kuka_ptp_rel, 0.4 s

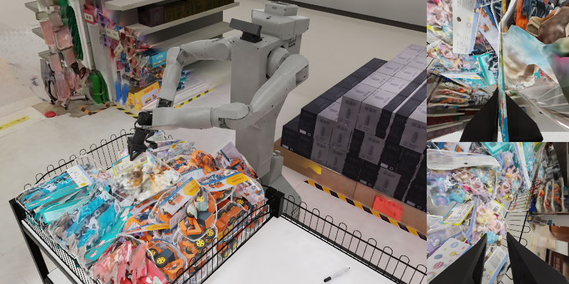R joints -1 -73 33 115 -43 -47 -22, 511 -425 291, 66 -21 -72, 41 -69 59, 35. L joints 75 1 -88 -56 -59 -38 56, 748 -199 388, 48 -8 -87, 26 96 6, 2. Camera 1569 1067 1482, -62 -55 -56, -67 75 0

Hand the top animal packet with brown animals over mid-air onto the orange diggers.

R: PTP_REL {A1 -0.59, A2 -0.10, A3 0.56, A4 0.01, A5 -0.30, A6 -0.11, A7 -0.08}
R: GRIP(35.7)
L: PTP_REL {A1 -0.05, A2 -0.15, A3 0.24, A4 0.29, A5 -0.24, A6 -0.39, A7 -0.02}
L: GRIP(0.0)
